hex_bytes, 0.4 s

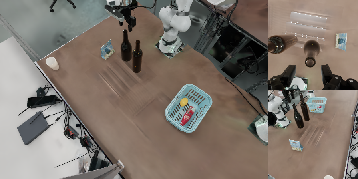R -51 796 757, 1 100 0, -77 1 64, 54. Camera 1268, 0 92 39, 100 0 0

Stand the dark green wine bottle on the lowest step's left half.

80B8099E37F580A801437
